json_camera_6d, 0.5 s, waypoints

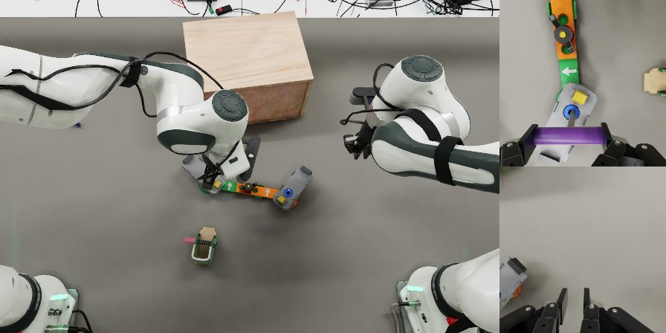R 295 -32 951, -2 40 92, 100 -1 2, 22. L -104 14 991, -19 37 91, -24 88 -41, 72. Camera 1028, 2 -40 -92
{"right": {"position": [0.295, -0.032, 0.951], "rotation": [-0.017, -0.916, 0.401, 1.000, -0.009, 0.024], "gripper": 0.022}, "left": {"position": [-0.104, 0.014, 0.991], "rotation": [0.951, 0.298, 0.081, -0.241, 0.881, -0.406], "gripper": 0.072}}

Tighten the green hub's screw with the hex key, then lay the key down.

{"right": {"position": [0.295, -0.032, 0.951], "rotation": [-0.018, -0.916, 0.400, 1.000, -0.010, 0.024], "gripper": 0.022}, "left": {"position": [-0.104, 0.013, 0.996], "rotation": [0.951, 0.299, 0.081, -0.243, 0.883, -0.401], "gripper": 0.033}}
